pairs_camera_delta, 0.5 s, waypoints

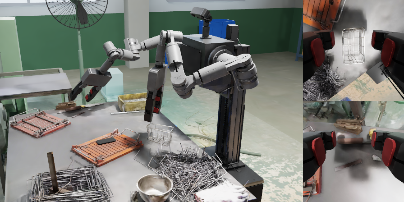R -501 -20 2286, -60 58 55, 72 9 69, 106. L 5 79 1850, -12 91 39, 41 -31 86, 106. Camera 859, 0 -94 -34

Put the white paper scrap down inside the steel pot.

R: position x=-5 y=+27 z=-1 rotation rx=-2.9 ry=+11.2 rz=+5.8 | L: position x=-2 y=-2 z=+0 rotation rx=-0.3 ry=+0.2 rz=+0.0
